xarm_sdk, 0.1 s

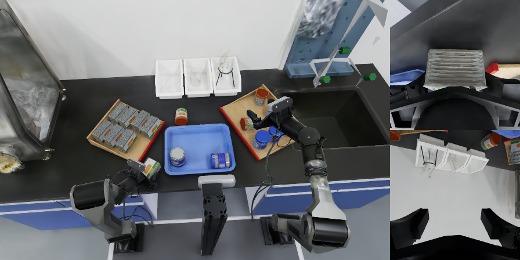R 363 -229 348, 84 43 -32, -46 89 -1, 83. L 269 236 36, 68 -38 -63, 49 87 0, 69. Camera -174 33 1032, 55 -2 -83, -5 -100 -1
right.set_servo_cartesian([362.7, -228.8, 347.9, -177.4, 71.3, -150.2])
right.set_gripper_position(837)
left.set_servo_cartesian([269.2, 236.3, 36.4, 179.7, 51.1, 150.4])
left.set_gripper_position(688)

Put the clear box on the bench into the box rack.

right.set_servo_cartesian([362.4, -228.7, 348.0, -177.4, 71.2, -150.1])
right.set_gripper_position(850)
left.set_servo_cartesian([271.0, 237.2, 59.7, 180.3, 51.2, 151.4])
left.set_gripper_position(509)
